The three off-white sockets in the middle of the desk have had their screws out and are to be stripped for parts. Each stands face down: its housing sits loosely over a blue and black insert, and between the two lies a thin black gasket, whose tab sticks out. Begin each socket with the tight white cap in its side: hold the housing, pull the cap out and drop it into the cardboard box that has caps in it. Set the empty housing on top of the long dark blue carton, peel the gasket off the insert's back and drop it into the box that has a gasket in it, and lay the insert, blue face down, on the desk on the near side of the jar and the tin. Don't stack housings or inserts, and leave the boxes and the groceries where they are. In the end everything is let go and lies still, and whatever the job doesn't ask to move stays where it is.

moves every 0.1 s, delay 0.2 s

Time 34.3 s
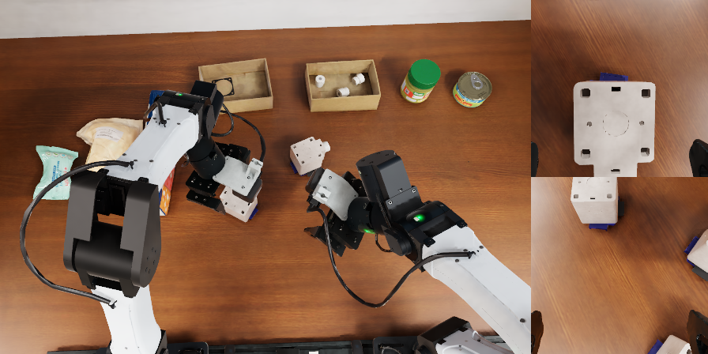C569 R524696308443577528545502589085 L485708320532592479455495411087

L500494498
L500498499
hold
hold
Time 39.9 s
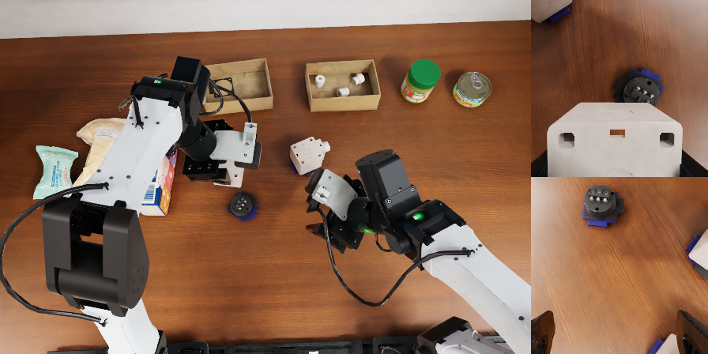C569 R524698309445581522542504591060 L482694330536593497497498400055

R474493519501473496500 L477478530505471499490
R474494518502472496500 L476479531505471499490
R475494517502471497500 L476480531504471499490
R474495515502470497500 L476482531504471499490
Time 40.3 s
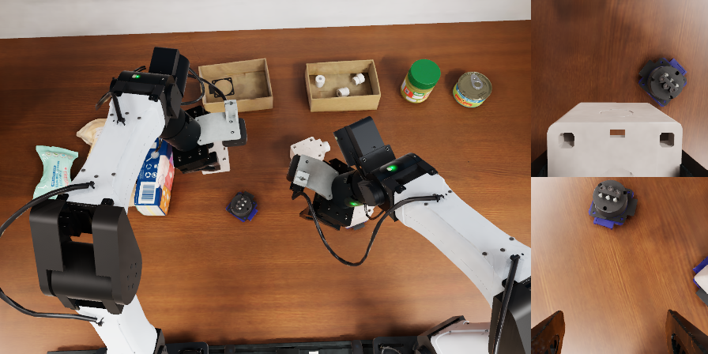C569 R519698315449586507521505598060 L476692336534594507524498403055

R474496516503470497500 L476485531503470499490
R474497515504470497500 L475488530502470499490
R475498515504470497500 L475490530501470499490
R477499516504471496500 L474489531502470500490
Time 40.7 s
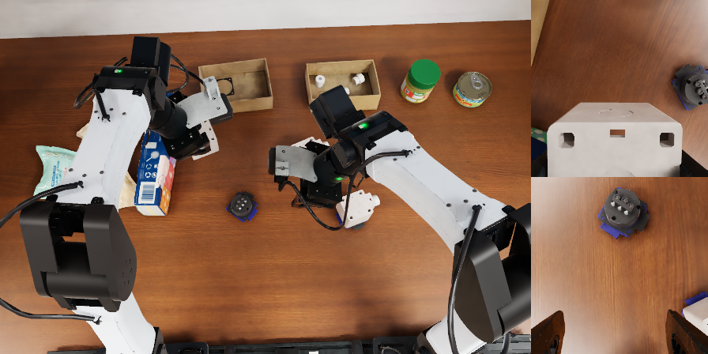C569 R513697319455589493494505600060 L469691344531594517549499413055

R478501517505471495500 L473488532503470500490
R479502517505472495500 L472488531503470500490
R480504517506472494500 L471488531503470499490
R480505517506472494500 L471488531503470499490
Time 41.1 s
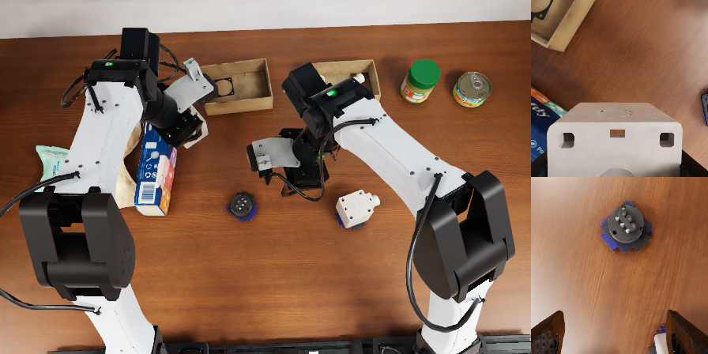C569 R507696324463591483468505594060 L463691351524594523571499429055

R480508516506471494500 L471488532503470499490
R481510516506471495500 L470487533503470500490
R482515514507472495500 L469489533503469500490
R482518513508472495500 L468491532503469500490
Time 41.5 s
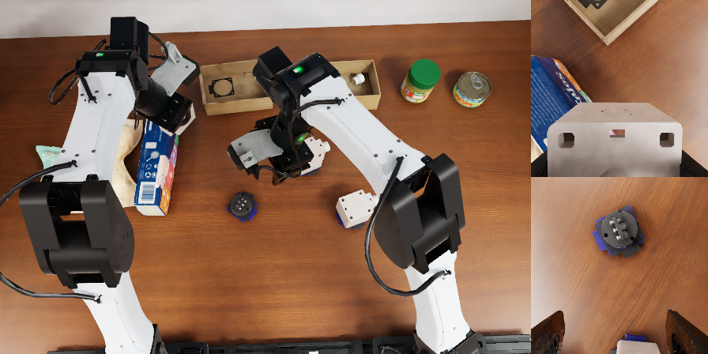C569 R501696329475594479444504583060 L456691359517594528587499451055

R484523509508472496500 L468499529503469500490
R486526506509473496500 L469504527503470500490
R492521503506480497500 L475501520503477500490
R494521502504483496500 L481503515503481501490
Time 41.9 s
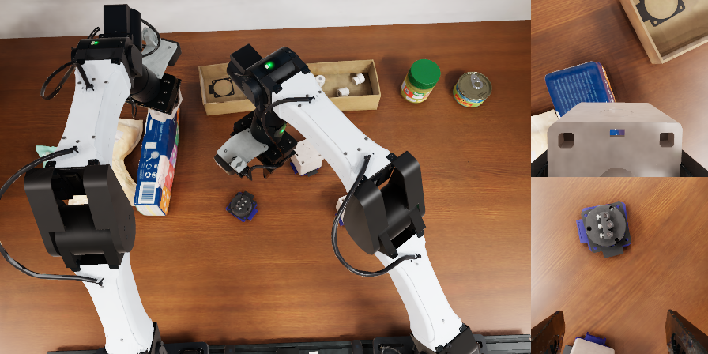C569 R496701332484597481424500565060 L449694367509595531597498476055

R495522501503484496500 L484502513505484501490
R495525500502485495500 L486504512505486501490
R495522498502486496500 L488509505501488500490
R495520498501490497500 L489510501500491500490
